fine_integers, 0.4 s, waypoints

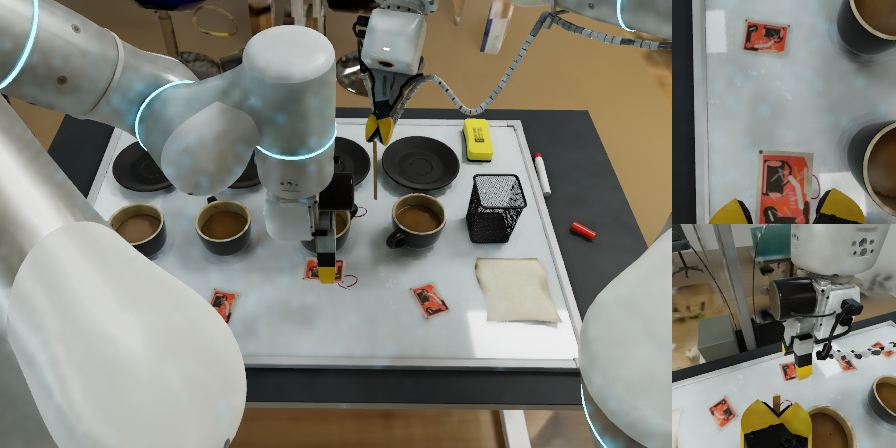R 704 -44 248, -72 24 -65, 35 94 -4, 4. L 588 35 103, 0 0 -100, 99 -13 0, 45. Camera 68 42 831, 64 -3 -77, -3 -100 1
70399,-4441,24843,-4249,-22445,-1373,436,58780,3539,10324,-23601,-20693,33,4463

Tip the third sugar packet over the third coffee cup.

70338,-4421,24803,-4221,-22437,-1406,0,59747,2507,11324,-19774,-24029,2050,3410
